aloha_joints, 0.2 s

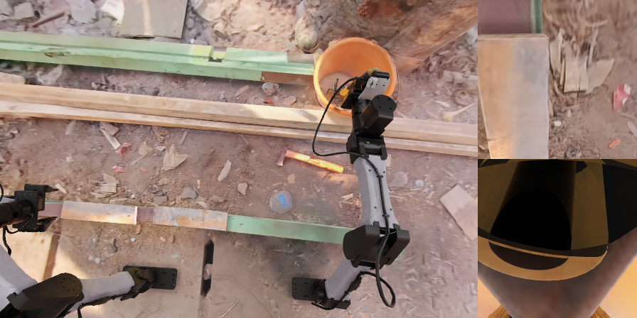R joints -4 132 115 2 1 0, 682 -366 240, 96 -10 -26, -10 -99 0, 28. L joints 49 105 107 -86 8 -41, 249 567 204, 18 -1 -98, 98 0 18, 86. Camera 285 -26 914, 19 4 -98, 6 -100 -3
[0.858, 1.830, 1.870, -1.494, 0.142, -0.724, 0.92, -0.073, 2.308, 2.007, 0.042, 0.019, 0.006, 0.29]

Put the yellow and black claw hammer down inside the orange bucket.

[0.858, 1.830, 1.870, -1.494, 0.142, -0.724, 0.92, -0.073, 2.365, 2.058, 0.146, 0.001, 0.007, 0.00]
